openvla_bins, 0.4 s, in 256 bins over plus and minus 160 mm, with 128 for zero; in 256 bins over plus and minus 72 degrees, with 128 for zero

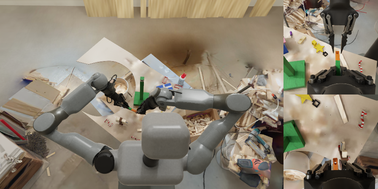R -31 114 1179, -49 32 81, -31 80 -50, 23. L -91 90 1175, 58 58 57, -28 81 -52, 11. Camera 1295, -1 -47 -88

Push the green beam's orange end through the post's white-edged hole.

160 102 93 123 121 138 67 128 128 128 128 128 128 0
